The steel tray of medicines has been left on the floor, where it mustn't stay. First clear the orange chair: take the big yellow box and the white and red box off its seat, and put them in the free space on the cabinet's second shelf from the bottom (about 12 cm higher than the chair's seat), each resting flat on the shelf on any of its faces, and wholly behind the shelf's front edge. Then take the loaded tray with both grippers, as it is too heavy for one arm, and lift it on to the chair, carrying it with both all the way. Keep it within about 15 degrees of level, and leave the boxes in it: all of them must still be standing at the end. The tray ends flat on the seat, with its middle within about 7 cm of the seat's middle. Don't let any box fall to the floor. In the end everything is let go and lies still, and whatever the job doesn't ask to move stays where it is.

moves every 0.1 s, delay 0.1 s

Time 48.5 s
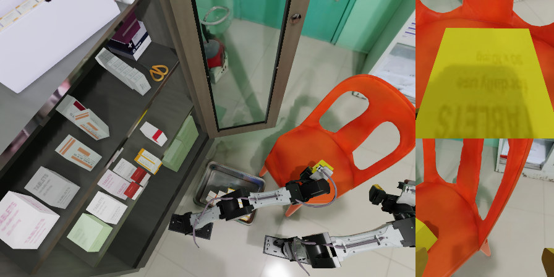C566 R640738299522555580597496476094 L597788324559556558568504427057

L501456500502500492500
L501456500502500492500
L501457500502500492500
L501456500502500492500
L501456500502500492500
L501456500502500492500
L501456499502500492500
L501456499502500492500
L501458500502500492500
L501462501502500493500
L501465500502500493500
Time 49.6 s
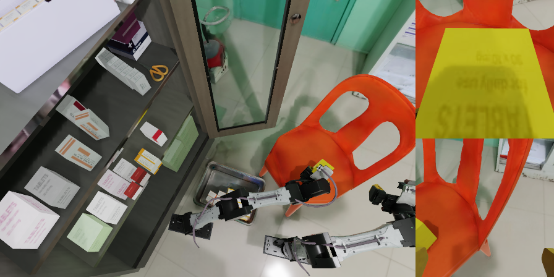C566 R640738299522555580597496476094 L597785324559555558569504427057

L501466500502500494500
L501466500502500494500
L501466500502500494500
L501466500502500494500
L501467501502500494500
L501467501502500494500
L501467501502500494500
L501467500502500494500
L488465506502496494500
L475462512502492494500
L463462515502488494500
L456465520502485495500
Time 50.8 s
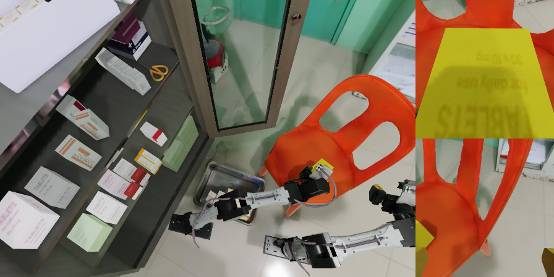C566 R640738299522555580597496476094 L594782324559555559569503428057

L453472524502483495500
L451478526502482496500
L450480525501482497500
L451479524502483497500
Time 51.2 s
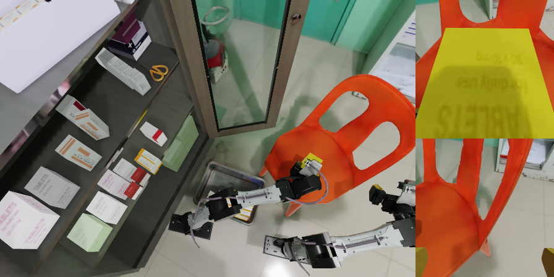C566 R640738299522555580597496476094 L583776330551553567578503438057

L450478523502483497500
L449479522502482497500
L449480522502482497500
L449482522502482497500
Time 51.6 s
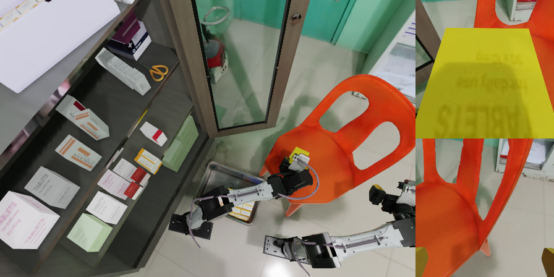C566 R640738299522555580597496476094 L570773336541553574586503450057

L449483522502483497500
L448483521502483497500
L448483520502483498500
L448483520503482498500
